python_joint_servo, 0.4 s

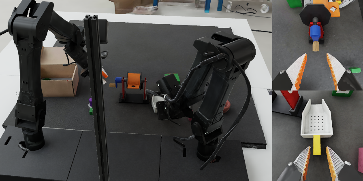R joints 44 80 8 18 16 20, 220 -155 21, 62 17 -77, 25 -97 -1, 34. L joints -11 106 63 -35 40 72, 325 100 101, 1 -67 -75, -100 -1 0, 41. Camera -727 -118 813, 81 7 -59, 8 -100 0
right.servo_j([0.774, 1.395, 0.143, 0.318, 0.271, 0.341])
right.gripper.move(0.034)
left.servo_j([-0.198, 1.847, 1.108, -0.617, 0.703, 1.261])
left.gripper.move(0.041)

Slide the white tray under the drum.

right.servo_j([0.772, 1.407, 0.147, 0.335, 0.270, 0.329])
left.gripper.move(0.040)
